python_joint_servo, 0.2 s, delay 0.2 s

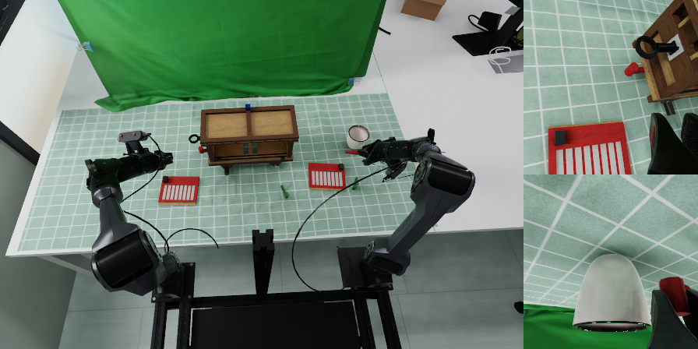R joints -25 105 -55 59 42 71, 384 -344 73, 51 39 -77, -61 79 -1, 15. L joints 29 73 -46 -55 54 60, 312 302 196, 62 -40 -68, -18 -91 37, 16. Camera -170 45 951, 48 -3 -88, -5 -100 1
right.servo_j([-0.441, 1.825, -0.964, 1.035, 0.730, 1.238])
right.gripper.move(0.015)
left.servo_j([0.511, 1.266, -0.803, -0.966, 0.949, 1.040])
left.gripper.move(0.016)

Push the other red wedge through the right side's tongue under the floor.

right.servo_j([-0.273, 1.689, -0.795, 0.967, 0.766, 1.336])
right.gripper.move(0.000)
left.servo_j([0.391, 1.663, -0.879, -1.204, 0.961, 0.902])
left.gripper.move(0.000)
